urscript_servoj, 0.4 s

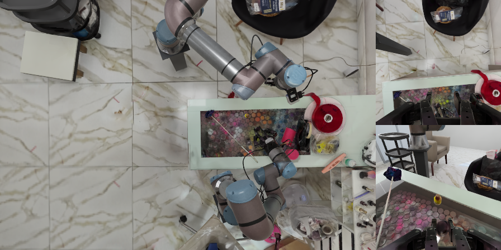R joints 91 -83 149 -147 -42 77, 270 -140 46, -13 73 -67, 98 18 0, 24. L joints 27 -81 72 -80 -90 52, 366 44 402, 0 0 -100, 91 -42 0, 43. Camera 0 10 1981, -4 0 -100, 94 -35 -4
servoj([1.5895, -1.4432, 2.6062, -2.5621, -0.7412, 1.3500]) # right
rq_move(186) # right
servoj([0.4645, -1.4208, 1.2486, -1.3978, -1.5622, 0.9077]) # left
rq_move(129) # left

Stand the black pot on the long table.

servoj([1.5891, -1.3947, 2.6150, -2.6193, -0.7403, 1.3515]) # right
rq_move(255) # right
rq_move(128) # left
